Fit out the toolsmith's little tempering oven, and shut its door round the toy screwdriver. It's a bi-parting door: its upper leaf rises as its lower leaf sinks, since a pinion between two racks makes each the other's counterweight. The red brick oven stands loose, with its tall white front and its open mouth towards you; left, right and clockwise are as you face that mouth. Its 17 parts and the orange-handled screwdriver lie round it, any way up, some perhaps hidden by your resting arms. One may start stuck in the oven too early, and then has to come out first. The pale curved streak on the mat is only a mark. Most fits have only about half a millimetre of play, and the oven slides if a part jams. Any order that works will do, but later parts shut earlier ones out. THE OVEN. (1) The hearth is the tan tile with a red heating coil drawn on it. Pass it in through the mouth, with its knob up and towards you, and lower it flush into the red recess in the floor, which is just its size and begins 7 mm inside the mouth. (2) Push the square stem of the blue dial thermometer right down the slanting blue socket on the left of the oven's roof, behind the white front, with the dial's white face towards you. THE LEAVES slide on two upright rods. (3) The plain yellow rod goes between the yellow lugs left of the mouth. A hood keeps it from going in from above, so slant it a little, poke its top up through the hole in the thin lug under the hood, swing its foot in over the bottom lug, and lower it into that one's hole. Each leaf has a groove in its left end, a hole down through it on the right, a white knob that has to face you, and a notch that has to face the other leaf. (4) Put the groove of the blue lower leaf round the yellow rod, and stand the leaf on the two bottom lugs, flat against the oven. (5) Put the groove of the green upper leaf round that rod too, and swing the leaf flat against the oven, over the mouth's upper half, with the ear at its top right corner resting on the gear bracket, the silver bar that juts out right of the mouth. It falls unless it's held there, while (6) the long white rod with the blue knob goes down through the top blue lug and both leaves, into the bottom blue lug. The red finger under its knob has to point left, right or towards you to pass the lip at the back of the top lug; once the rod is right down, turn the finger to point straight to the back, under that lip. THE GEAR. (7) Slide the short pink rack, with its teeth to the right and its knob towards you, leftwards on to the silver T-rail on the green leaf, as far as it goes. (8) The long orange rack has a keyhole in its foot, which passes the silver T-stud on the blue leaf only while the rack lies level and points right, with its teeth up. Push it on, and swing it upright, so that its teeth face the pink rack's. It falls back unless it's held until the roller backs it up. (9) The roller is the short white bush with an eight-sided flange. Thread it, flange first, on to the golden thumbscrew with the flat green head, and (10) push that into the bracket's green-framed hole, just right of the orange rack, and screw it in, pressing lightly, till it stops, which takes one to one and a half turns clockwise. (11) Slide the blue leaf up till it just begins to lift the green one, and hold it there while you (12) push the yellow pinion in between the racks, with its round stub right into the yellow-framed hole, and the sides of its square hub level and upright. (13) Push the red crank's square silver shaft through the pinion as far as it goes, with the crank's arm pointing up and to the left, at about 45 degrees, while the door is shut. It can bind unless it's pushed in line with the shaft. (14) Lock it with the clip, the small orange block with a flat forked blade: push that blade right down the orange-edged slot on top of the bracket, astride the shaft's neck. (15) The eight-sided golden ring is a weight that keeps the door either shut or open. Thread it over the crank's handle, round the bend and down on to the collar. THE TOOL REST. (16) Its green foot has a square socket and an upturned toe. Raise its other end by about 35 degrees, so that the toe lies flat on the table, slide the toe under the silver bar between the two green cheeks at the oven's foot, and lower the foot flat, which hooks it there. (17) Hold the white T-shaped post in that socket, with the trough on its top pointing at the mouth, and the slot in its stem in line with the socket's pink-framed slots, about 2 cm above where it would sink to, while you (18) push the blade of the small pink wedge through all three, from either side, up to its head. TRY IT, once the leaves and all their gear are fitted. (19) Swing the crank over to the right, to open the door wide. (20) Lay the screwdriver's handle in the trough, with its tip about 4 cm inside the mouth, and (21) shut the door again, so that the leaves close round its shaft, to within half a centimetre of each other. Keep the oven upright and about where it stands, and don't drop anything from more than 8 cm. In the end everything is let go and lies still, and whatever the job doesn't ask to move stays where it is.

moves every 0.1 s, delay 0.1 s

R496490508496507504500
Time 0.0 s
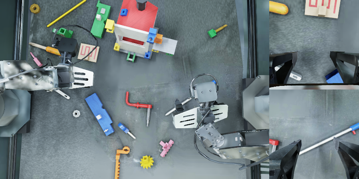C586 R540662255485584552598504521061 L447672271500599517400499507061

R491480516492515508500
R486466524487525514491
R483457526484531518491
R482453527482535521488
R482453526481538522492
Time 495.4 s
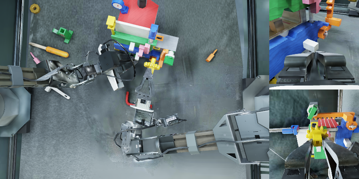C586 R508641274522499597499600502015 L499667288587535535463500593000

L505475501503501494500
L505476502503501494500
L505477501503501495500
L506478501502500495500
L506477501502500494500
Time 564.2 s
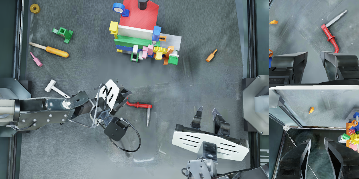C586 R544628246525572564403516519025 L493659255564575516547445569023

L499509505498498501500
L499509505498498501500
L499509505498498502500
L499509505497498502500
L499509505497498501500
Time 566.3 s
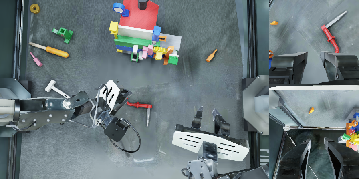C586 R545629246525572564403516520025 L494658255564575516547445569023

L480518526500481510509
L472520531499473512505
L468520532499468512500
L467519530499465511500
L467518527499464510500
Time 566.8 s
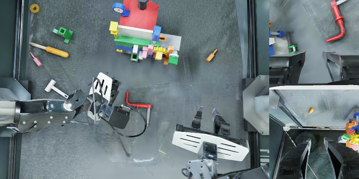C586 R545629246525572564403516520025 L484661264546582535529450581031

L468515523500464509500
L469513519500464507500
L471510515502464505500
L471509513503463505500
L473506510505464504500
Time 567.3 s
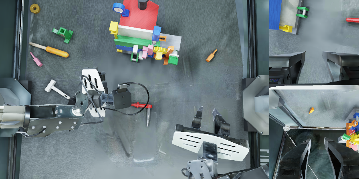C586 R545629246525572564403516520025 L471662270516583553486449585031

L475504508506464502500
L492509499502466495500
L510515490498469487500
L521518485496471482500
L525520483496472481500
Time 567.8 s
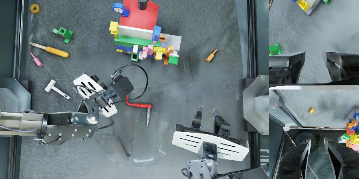C586 R545629246525572564403516520025 L469662268497581558441451565031

L527520483496472481500
L528520483495472481500
L528520482495471481500
L528521483494471482500
L526521483494473483500
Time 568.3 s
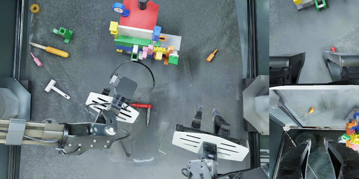C586 R545629246525572564403516520025 L483666259501584554408480533031

L524521485495475485500
L514517493497484491500
L505513500498492498500
L499511505499497501500
L498511508499498502500
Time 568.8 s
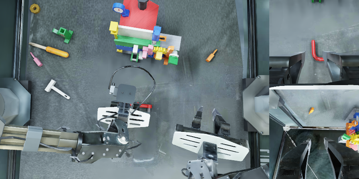C586 R545629246525572564403516520025 L491669252504586551401499510031

L497511509500497502500
L497512508500497502500
L498511508
L498511508
L498510509
L498511508
L498511509
L498511508
L498511509
L498510508
L498508507
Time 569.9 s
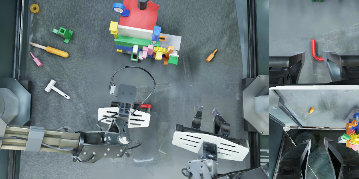C586 R545629246525572564403516520025 L491670252504586551401498510031

L499505506
L499503504
L498503503
L498503503
L498503502
L498502503
L498502503
L498502502
L499502502
L498503502
L498505504
L499507505
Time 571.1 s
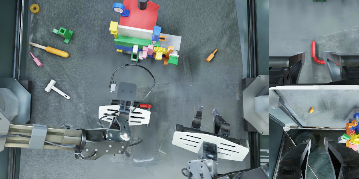C586 R545629246525572564403516520025 L491671253503586550400498508031

L498509506
L497509506
L497509506
L497507506
L496507505
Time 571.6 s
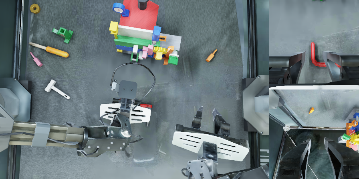C586 R545629246525572564403516520025 L491674255503587550400499508031

L496507506
L496508505
L496508505
L496507505
L496507505
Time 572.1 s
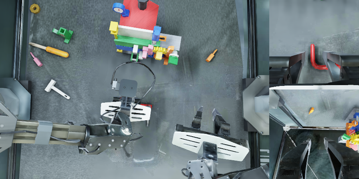C586 R545629246525572564403516520025 L491676256503587550400499508031

L496507505
L496505505
L495506504
L496506504
L496507504
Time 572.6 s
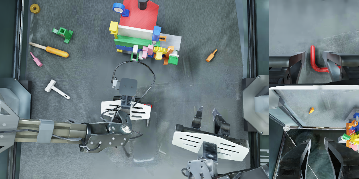C586 R545629246525572564403516520025 L491677257503587550400499508031

L496507504
L496507504
L496506504
L496503503
L496503502
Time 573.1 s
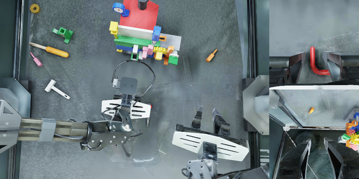C586 R545629246525572564403516520025 L491678258503587550400499508031

L496503503
L496503502
L496503502
L496503503
L496503503
L496503503
L495502502
L496502502
L498501500
L498501500
L498501500
L498501501
hold
L497502500
L498501500
L498501500
hold
L498501500
L497501500
L498501500
hold
L498501501
L499500499
L498499499
L499499498
L498498499
L498497498
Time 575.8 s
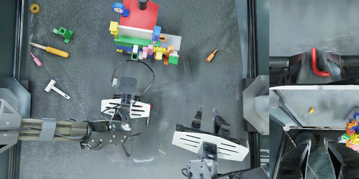C586 R545629246525572564403516520025 L491679258502586550400498508031

L498496497
L499496498
L499495497
L500495497
L500495497
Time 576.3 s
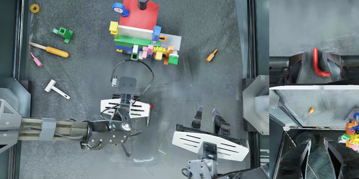C586 R545629246525572564403516520025 L490679258501586551400497507031

L501495497
L501495497
L501495497
L501495496
L501495496
L501495497
L501495497
L501496497
L501496498
L500498499
L501498499
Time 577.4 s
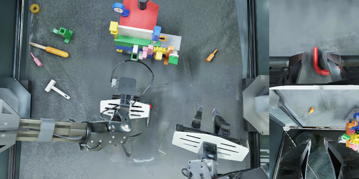C586 R545629246525572564403516520025 L490678258501586550400497507031

L501498499
L501499499
hold
L500499499500501499468
L500499499500501500468
L501499499500500500482
L501499500500500500494
L502499499500500499495
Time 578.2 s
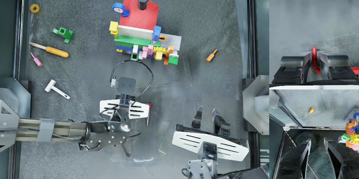C586 R545629246525572564403516520025 L490678258501586551400497508006

L502499499500500499495
L502499499
L502499499
L502499499
hold
hold
L502499499
L501499500
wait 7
L500489500
L500480500
L500468499505506500495
L500462497511511501495
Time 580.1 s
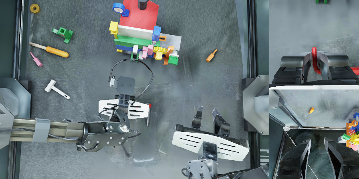C586 R545629246525572564403516520025 L489674258502586551400498508006

L499458493520519501495
L494457489527524502495
L493460486532528502495
L492462486535529502495
L492465487535529502495
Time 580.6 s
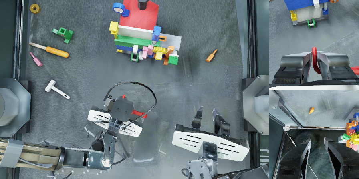C586 R545629246525572564403516520025 L488655254520564574408488536006

L492465488535529501495
R486500496501494502500 L493466488535529501495
R472500492501488504500 L493466487536529501495
R450499484501476509500 L493466487536529502495
R436497478502466512500 L493465486536529502495
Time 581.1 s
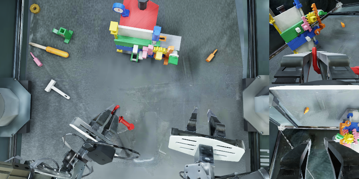C586 R539628245517573567401513511025 L485640247555524580431460560006

R428494473502459515506 L493464485536528502495
R426491470503456517506 L493463484535528501495
R425489468503456517505 L492463485530525501495
R426488467503456517500 L492465485526521501495
R432497477502462515500 L495479490516512501495
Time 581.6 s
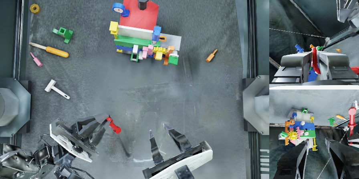C586 R509625232460568561413492452030 L482622241584491554457429555006

R438505488502467512500 L498495494508506501495
R453513503501480508500 L500504498504502502495
R464518514501490504500 L501506500502500502495
R480514511501496501500 L501505500
R491508506 L501506500
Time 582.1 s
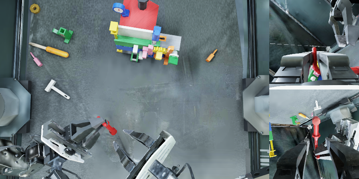C586 R488628228432560542438482424031 L481617238588487546461424552006

R497502502 L500506501
R499502502 L501506501
R498500501 L500506500
R498501501 L500506500
R499501501 L501506501
L501506500
R499502501 L501506501
R498501501 L501506500
R498501502 L501506500
R498501501 L501506501
R498500501 L500506501
L500506501
L501506500
L501506501
L501506500
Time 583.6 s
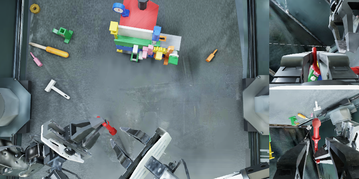C586 R486629229431560541439482423031 L481617238588487546461424552006

L501506500
L501506500
L501506501
L501506501
L501506501
L501506500
L501506501
L500504501
L500503501
L500504501
R499504500 L501503500
R499508499500502500500 L501503500
R499511499 L500504501
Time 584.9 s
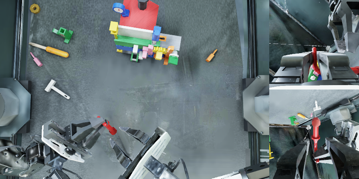C586 R486630229431560542439483423031 L481618238588487546462424552006

R499510498499502499500 L501503500
R499508497 L501503500
R499508497499502499500 L500504501
R499508497 L500503501
R500507497499502499500 L500503501
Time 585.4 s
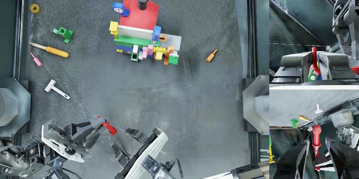C586 R485634229433561543436484424031 L481618238588487546462423552006

R500507497 L500504500
R500505497 L501503500
R499505498499501500500 L500504500
R498505498 L500504500
R498505499 L500503500
